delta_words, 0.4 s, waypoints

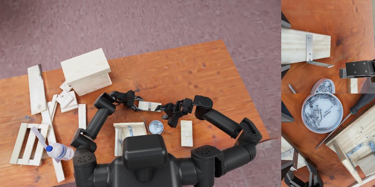R 97 1155 373, -68 73 6, -63 -61 48, 69. L -22 1207 449, 82 57 -9, -12 1 -99, 64. Camera 1226, -2 91 41, 100 2 0

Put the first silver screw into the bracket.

R right 1 down 6 near 27 tipnear 16 cw 20 tipleft 7 open 1 L right 0 tipaway 0 close 41
